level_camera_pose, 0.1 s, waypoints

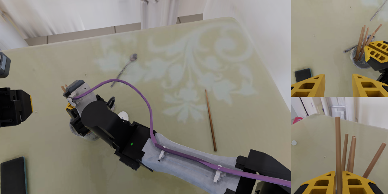R -195 513 205, -76 32 57, 63 16 76, 4. L -271 395 156, -3 89 45, 99 -2 11, 28. Camera 698, 0 92 40, 100 0 0
R451628301424532557563516576004 L432599289497589545599498511028

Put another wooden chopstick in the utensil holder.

R451631301425532557564516575031 L432599289497589546599498510028
